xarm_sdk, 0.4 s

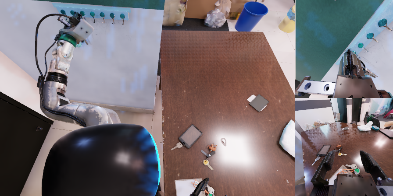R 309 -109 111, 79 59 -14, 58 -80 -15, 71. L -76 574 358, 36 92 18, 53 -4 -84, 3. Camera 84 -14 711, 9 46 -89, 98 -19 0
right.set_servo_cartesian([309.2, -109.3, 111.2, -133.5, -77.9, -10.2])
right.set_gripper_position(850)
left.set_servo_cartesian([-75.6, 573.7, 358.1, -77.9, -30.3, -27.6])
left.set_gripper_position(37)

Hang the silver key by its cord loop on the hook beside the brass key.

right.set_servo_cartesian([309.1, -109.3, 111.2, -133.3, -77.9, -10.4])
left.set_servo_cartesian([-77.5, 577.0, 359.3, -77.8, -30.6, -27.2])
left.set_gripper_position(0)
